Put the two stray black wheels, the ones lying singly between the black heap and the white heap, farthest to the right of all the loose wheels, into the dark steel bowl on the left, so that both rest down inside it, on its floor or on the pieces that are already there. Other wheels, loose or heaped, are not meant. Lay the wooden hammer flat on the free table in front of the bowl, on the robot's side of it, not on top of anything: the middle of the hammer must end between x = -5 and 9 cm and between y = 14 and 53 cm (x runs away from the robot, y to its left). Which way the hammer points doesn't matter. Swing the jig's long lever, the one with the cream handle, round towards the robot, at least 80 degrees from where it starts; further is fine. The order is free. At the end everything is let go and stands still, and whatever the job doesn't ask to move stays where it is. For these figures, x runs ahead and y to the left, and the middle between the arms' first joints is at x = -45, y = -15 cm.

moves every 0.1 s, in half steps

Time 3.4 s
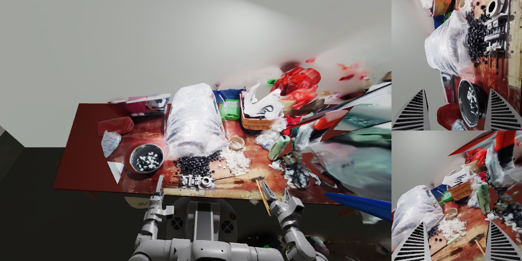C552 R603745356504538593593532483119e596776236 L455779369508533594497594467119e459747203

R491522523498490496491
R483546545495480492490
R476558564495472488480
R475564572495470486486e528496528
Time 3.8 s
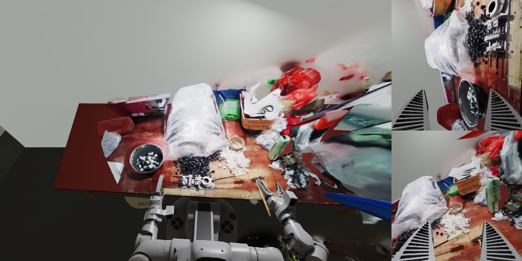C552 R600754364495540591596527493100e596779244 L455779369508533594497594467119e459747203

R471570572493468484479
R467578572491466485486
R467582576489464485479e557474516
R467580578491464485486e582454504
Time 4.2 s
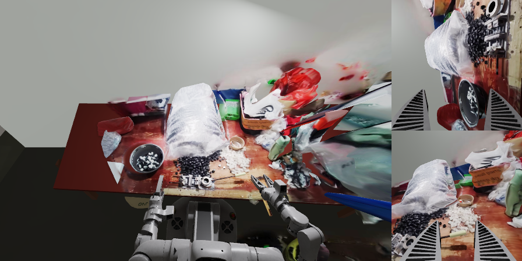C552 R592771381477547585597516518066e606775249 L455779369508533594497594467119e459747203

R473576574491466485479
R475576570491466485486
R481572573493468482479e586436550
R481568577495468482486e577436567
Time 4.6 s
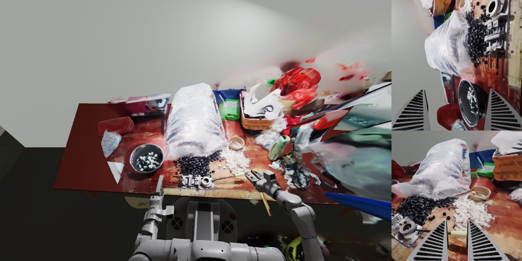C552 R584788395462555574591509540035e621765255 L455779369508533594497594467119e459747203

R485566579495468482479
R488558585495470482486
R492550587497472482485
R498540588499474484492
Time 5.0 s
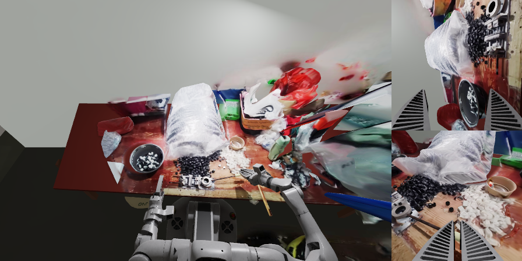C552 R577808407452565558580505560008e629757274 L455779369508533594497594467119e459747203

R499534580501482486490
R497530572501490488495
R489536549498496494500
R488536535498500496500
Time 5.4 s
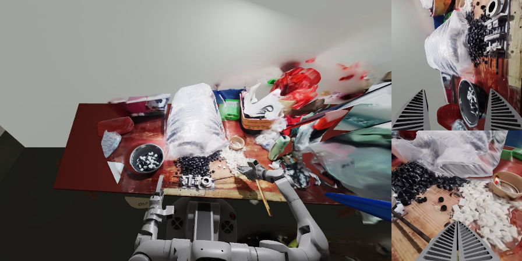C552 R576818417453570554576500566000e626757287 L455779369508533594497594467119e459747203

R495522516
R498504506
R504500504
R504500504
R504500504
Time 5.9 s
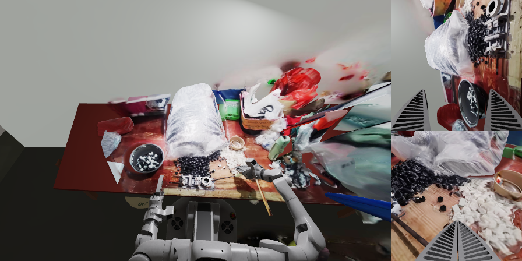C552 R575820418453571553575500566000e624759289 L455779369508533594497594467119e459747203

R506500502
R504502502
hold
hold
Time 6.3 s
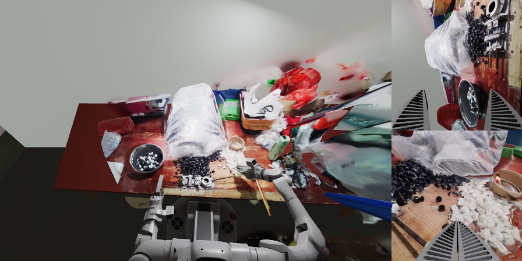C552 R575820419454571553576500565000e624758289 L455779369508533594497594467119e459747203

hold
R504500474
R509500449500498500500
R507508423498496500500
R504512412496496500500
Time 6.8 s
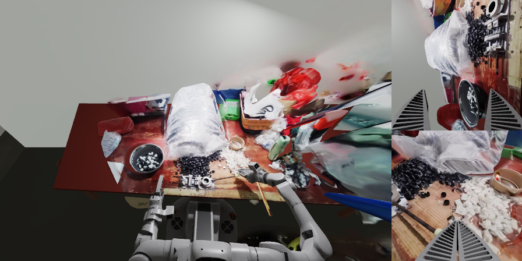C552 R578818410454570554575499566000e629756280 L455779369508533594497594467119e459747203

R499514398496492498500
R494518388496490498500
R484520377494486498500
R475526367492484499500
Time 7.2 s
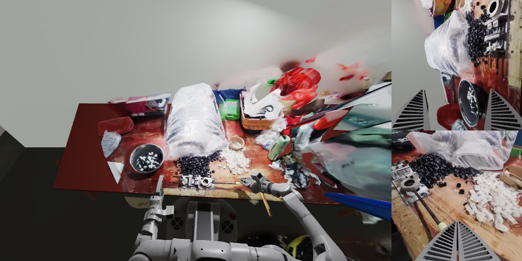C552 R578816392452571552571497570000e634748265 L455779369508533594497594467119e459747203

R461528364492484501500e498490410
R449530361490484503500e486506409
R439528366490484503500
R435526374492484501500
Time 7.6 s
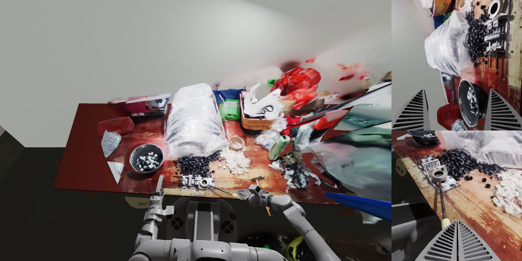C552 R570817373447571546564497577000e634747250 L455779369508533594497594467119e459747203

R428522383492486501500
R423516393494486500500
R418510407496486498500
R412504418496486498500
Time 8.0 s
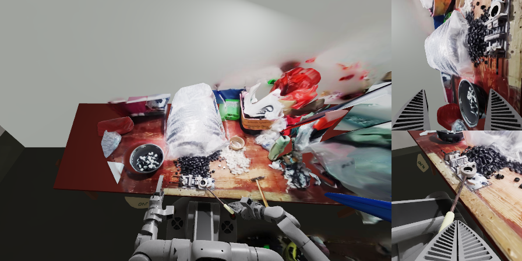C552 R553820351444573538555499584000e632745240 L455779369508533594497594467119e459747203

R405502428496484500500
R402502436498484500500
R396496451500484498500
R393492461500484498500
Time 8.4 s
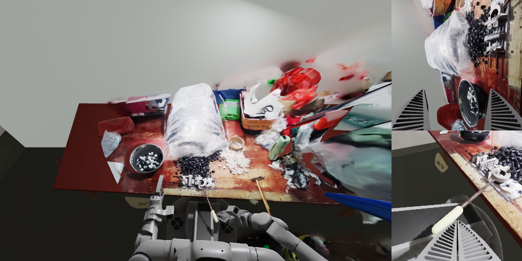C552 R532822337440575530546502589000e633746244 L455779369508533594497594467119e459747203

R412488480502486498500
R434484498504490500500
R465484510506494500500e490532529
R489484515e491518509
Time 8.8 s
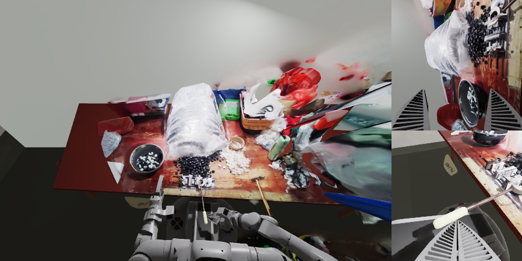C552 R522821335440575527541500591000e633750254 L455779369508533594497594467119e459747203

R494494502
R496498496
R496498496
R496498496
R498498496
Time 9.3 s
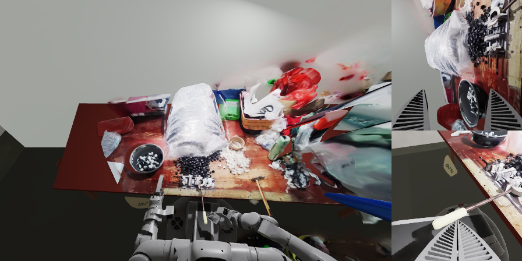C552 R521820335439575527541500591000e632750253 L455779369508533594497594467119e459747203

hold
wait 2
R520480505502508504500 L505504510495500490500
R543462509505514510500 L509506519491498481500
R563470486499520514514 L514502531488498475492e449560544
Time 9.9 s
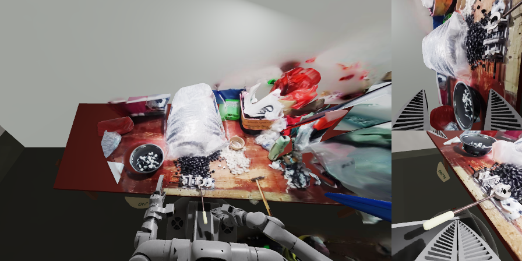C552 R528812341439570536546495588001e632746244 L457781370510538592506592461117e457752207

R587476486497528514506 L517500537486498469492e436570558
R602492495495534510508 L519500541486498469492
R609504511497536508500 L517496543486498469500
R614510524498536504511 L517498543486498467493e470572586
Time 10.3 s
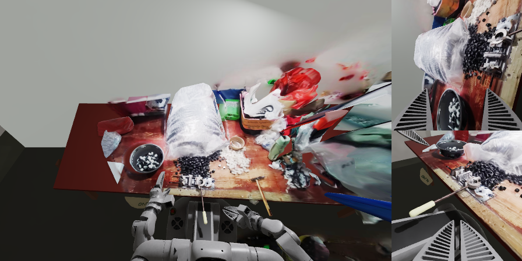C552 R549809343444567549565499576010e623743221 L461783377519546587527582450106e450767221

R618514530498534502509 L517498545488496467495e462562589
R616512532498534502512 L517502543486496467493
R617510534500534502509 L519504541484498467495
R617510534500534502513 L519500543486498467492e466540592
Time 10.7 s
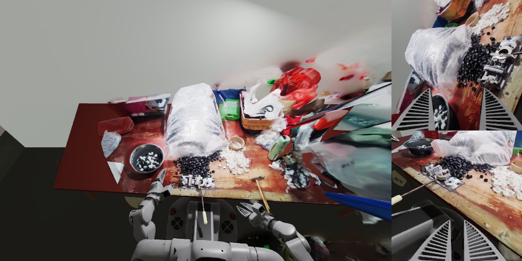C552 R572811350456566560580499559024e617744214 L465785384529550581547567442096e446778238

R619508536500536502510e485508489 L521500545486498465495e454528587
R621508538502536502513e490512497 L521508541484498467492
R619510536500534502509 L523506543484496467494
R619506538502534502513 L529506544482498467491e472514584
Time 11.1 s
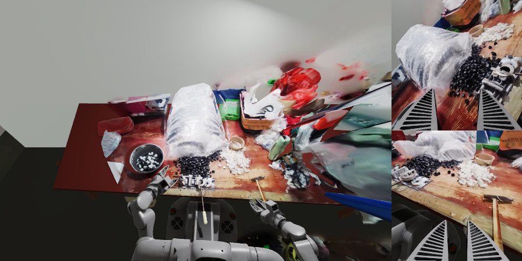C552 R596813358471566570592500539039e614747214 L470788392540552576562546436084e441782255

R621506540502534500510 L535506544482498467494e457504581
R607506535502530500511 L533512544482498469490
R594502532502526502507 L539514543482498469493
R553500518500516502500 L555516546480498469487e485498579
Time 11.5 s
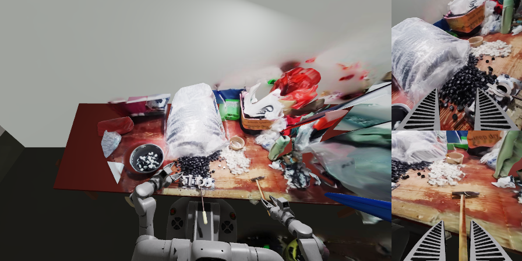C552 R616814364484565574598500521050e613752217 L478791400551552569570521432070e437783270

R520498507500506500500 L567520548478498469490e488496583
R504500502 L575528547479500479485
L589530544481500487490
L593530538486500499486
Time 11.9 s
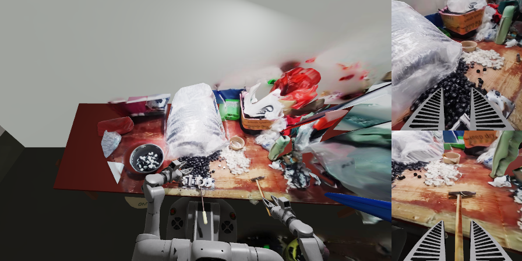C552 R617814364485565574598500520050e613752217 L497798408558555560571502430049e438783286

L596530530488502507491e507486578
L594532526491502509489e511484569
L586536524493502509494
L588538524494502504493
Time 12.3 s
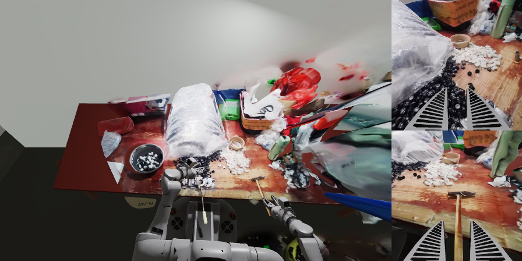C552 R617814364485565575598500520050e613753217 L517806412556562555569501428035e444781298

L588538524496500504500
L588542522
L588542520
L575538515
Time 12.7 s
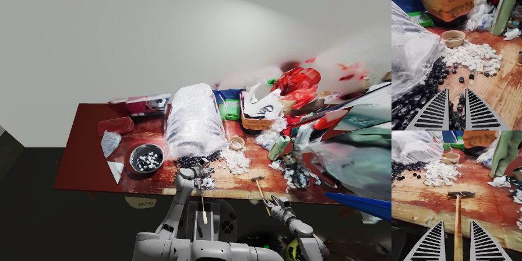C552 R617814364485565575598500519050e613753217 L532814415555563554570501428032e455781302

L563532510
L536516506
L516504501
hold
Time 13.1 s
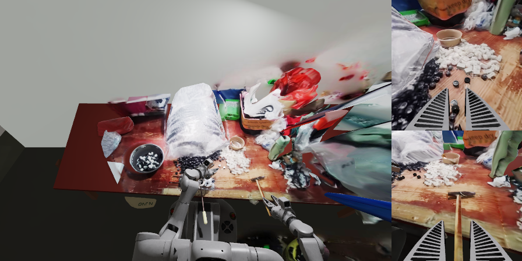C552 R617814364485565575598500519050e613753217 L540818417555563554570501428032e461781302

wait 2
L515512517
L528524530
L537532538
L541534539
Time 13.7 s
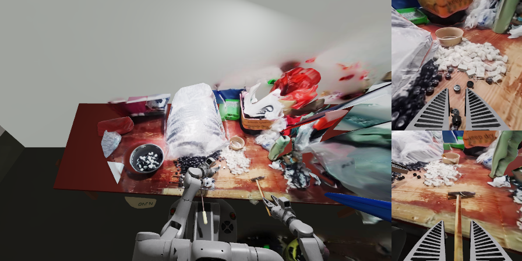C552 R617814364485565575598500519050e613753217 L545824423555563554570501428032e464779305

L532528530
L523522520e498488524
L515516513e489492521
L501514510
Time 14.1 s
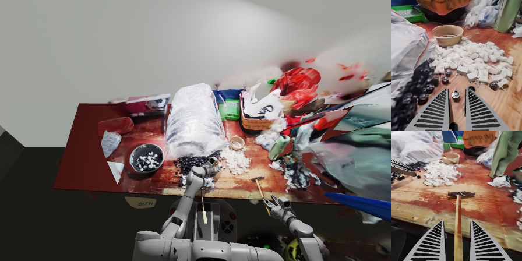C552 R617814364485565575598500519050e613753217 L550828426555563554570501428032e465777309

L500506504500502500477
L500502502500502500477
L500500500500500500492
L502500500500500500495
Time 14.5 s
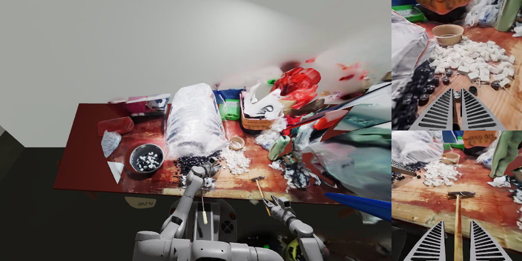C552 R617814364485565575598500519050e613753217 L550829427555563554569501428015e465777310

L500500500500500500495
L500500498498500500495
L500500498500500500504
hold
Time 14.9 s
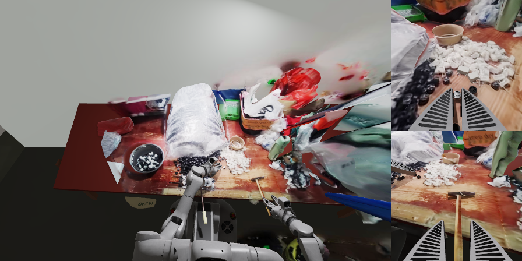C552 R617814364485565575598500519050e613753217 L550829427555563554569501428015e465777310

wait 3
L491474493
L483448485
L458430479500498500500
L442422474500496500500
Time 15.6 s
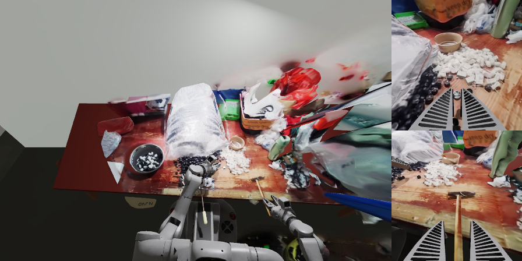C552 R617814364485565575598500519050e613753217 L545817423556562554569501428015e461778308

L418434473502492500500
L400446475504488498500
L386464478502484498500
L384472480502484498500
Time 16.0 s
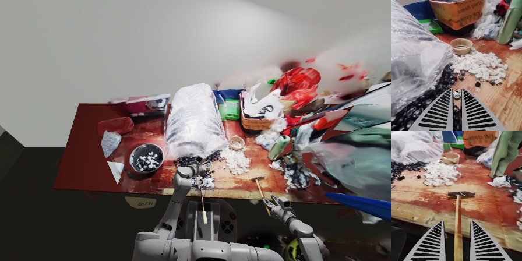C552 R617814364485565575598500519050e613753217 L526805419553560560575500434015e453781302

L383480486502482500500e477516451
L381486492502480500500e489514455
L391490495500480498500
L386492502498478500500
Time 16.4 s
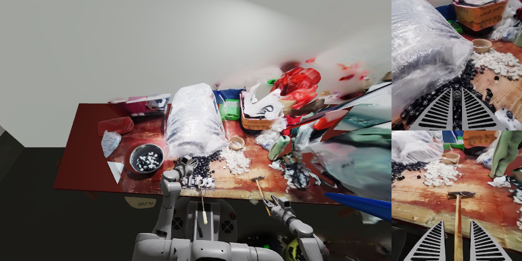C552 R617814364485565575598500519050e613753217 L502802418544559568584501445015e448783294

L382494506498476500500
L380494508500476500500e497506478
L382496506500476500500e501504480
L390496507500478500500
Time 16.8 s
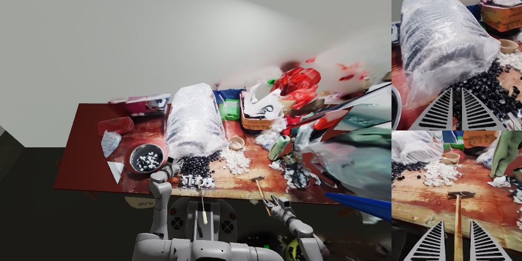C552 R617814364485565575598500519050e613753217 L477800420532559574592501460015e445783291

L388496509500478500500
L384498510498476500500
L385500512498476500500
L383502518500476500500e505500510
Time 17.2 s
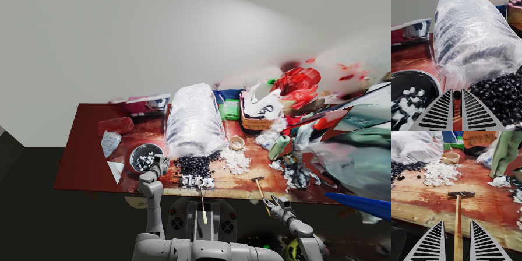C552 R617814364485565575598500519050e613753217 L453800422519559578597500477015e443783291

L383508522498476502500e513500515
L393510523498478500500
L394512527500476500500
L392516529500476500500
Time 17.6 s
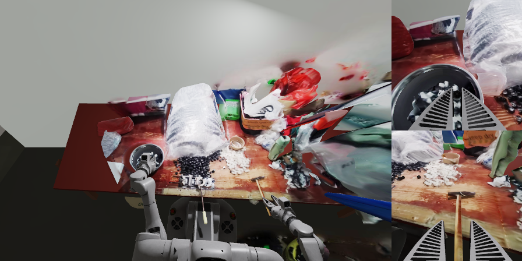C552 R617814364485565575598500519050e613753217 L429803427504560580600501494015e445783294

L414528532498482498500
L426538533498484498500
L448548532496490498500e530494530
L468556530496494498500e530494528
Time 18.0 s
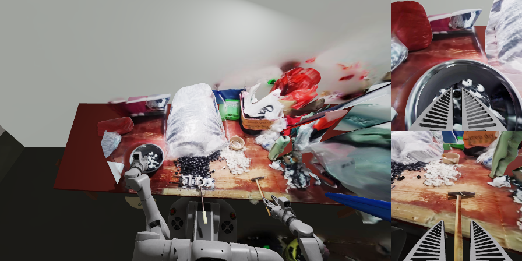C552 R617814364485565575598500519050e613753217 L413812432495562578600501505015e447781299

L484554529
L486552525498498498500
L493530517498498500517
L503508508500500500517
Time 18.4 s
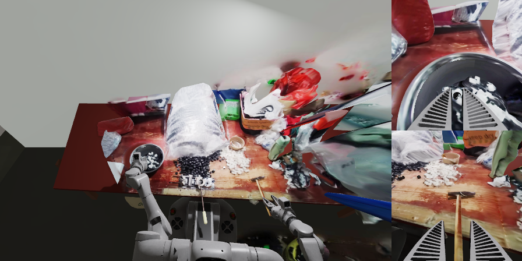C552 R617814364485565575598500519050e613753217 L410820436494563577600501507024e450781302

L504500504500500500511
L504500502
hold
hold
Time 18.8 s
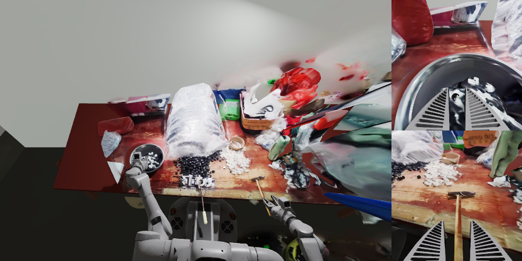C552 R617814364485565575598500519050e613753217 L411819436494563577600501506030e450781302

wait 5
L507478489502508500500
L515454479502514500500
L526430464502522502500
L539418457504528502500
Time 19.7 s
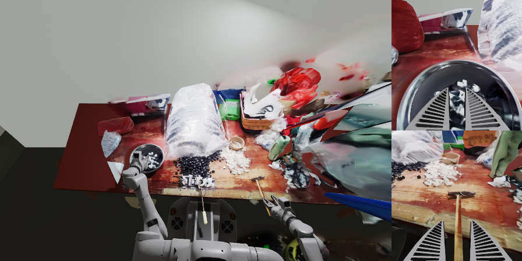C552 R617814364485565575598500519050e613753217 L418809432505562579600500493030e443781299

L559438458502528502500
L582460462500526502500
L600482469498526502500
L604496473496524502500e467494482
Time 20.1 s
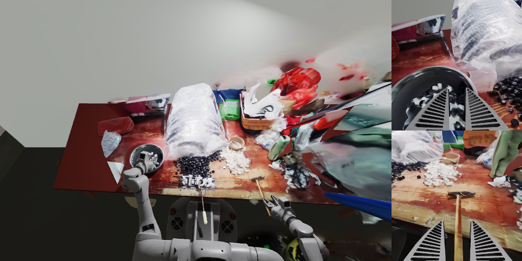C552 R617814364485565575598500519050e613753217 L437801426520562576597501474030e437780295

L607502475496522502500e467492486
L602504473496522502500
L607504475498522500500
L613502476498522500500
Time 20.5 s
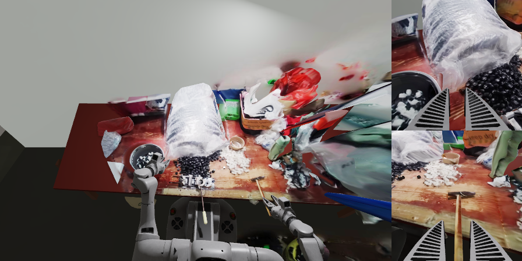C552 R617814364485565575598500519050e613753217 L459802421531564571591501459030e434780294

L615502478498522498500e492496507
L607502481498520500500e493494509
L605504481500520500500
L609500483502520500500
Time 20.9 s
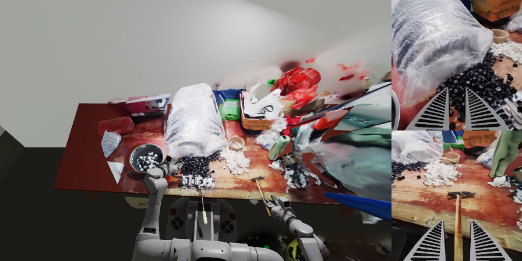C552 R617814364485565575598500519050e613753217 L482803417541565564584501446030e435779296

L617500482502522498500
L613500484502520498500
L613502486502520498500e519498521
L613502486502520500500e520496523
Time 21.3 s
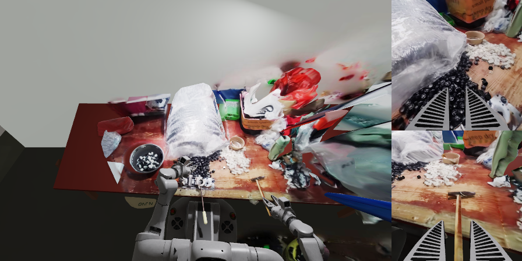C552 R617814364485565575598500519050e613753217 L506804413550564558576501435030e441780299

L607508489500518500500
L608512491500518498500
L606520497502514498500
L608528501502512498500
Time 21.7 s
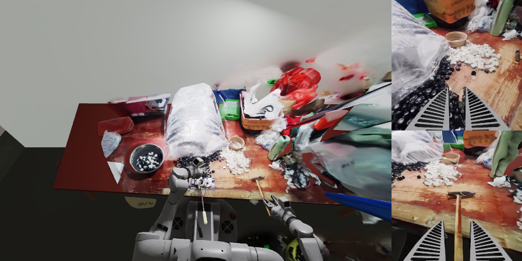C552 R617814364485565575598500519050e613753217 L526809412555564553568501427030e449780303

L604536503500512498500
L601540505500510498500
L585538506500506498500e562502496
L573532505e554500496
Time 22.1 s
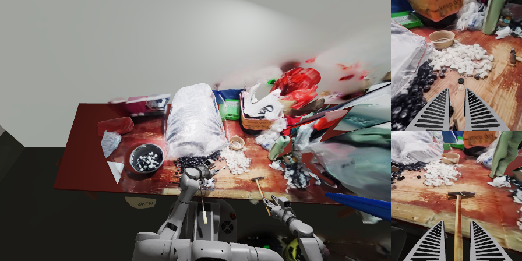C552 R617814364485565575598500519050e613753217 L544817414558564551565501424030e460780304

L540518503
L518504497
L508496497
L506496498
L506496498
L506496498
